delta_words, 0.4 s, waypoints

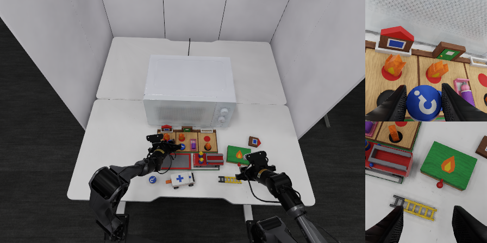R 299 881 311, -14 84 53, 97 0 24, 51. L -42 964 473, 28 59 75, 92 -39 -4, 35. Camera 1073, 2 85 52, 100 -2 0

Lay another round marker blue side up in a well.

R right 1 near 3 tipnear 1 open 1 L left 20 down 56 away 13 tipaway 13 cw 10 tipleft 21 close 11
